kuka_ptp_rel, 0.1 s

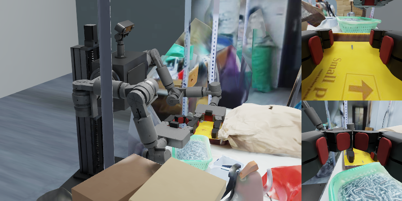R joints 1 83 -81 -77 88 -83 15, 462 -18 153, 12 99 3, 99 -12 -1, 1. L joints -113 -81 92 -75 -90 90 81, 530 74 37, 2 -99 -14, -100 -2 -3, 106. Torso joints 379. Base. Head 0 30. Camera 890 -1707 884, -33 88 -34, 94 35 0

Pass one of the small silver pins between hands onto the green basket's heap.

R: GRIP(0.0)
L: PTP_REL {A1 -0.16, A2 -0.05, A3 -0.04, A4 0.59, A5 -0.07, A6 0.10, A7 0.71}
